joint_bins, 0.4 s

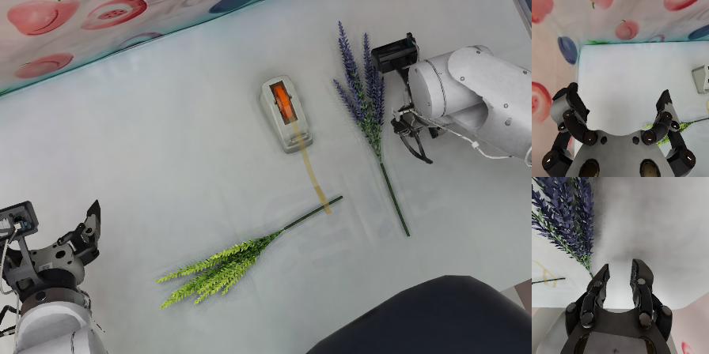R joints -59 -37 48 -97 -31 40 80, 355 -315 34, 1 0 -100, -15 -99 0, 37. L joints 89 -85 -93 -126 78 -7 -63, 457 240 217, 80 -13 -59, -15 -99 1, 121. Camera 225 34 1160, 15 -8 -99, -47 -88 0

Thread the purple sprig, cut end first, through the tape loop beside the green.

124 125 120 108 121 152 132 77 128 128 128 128 128 128 128 255
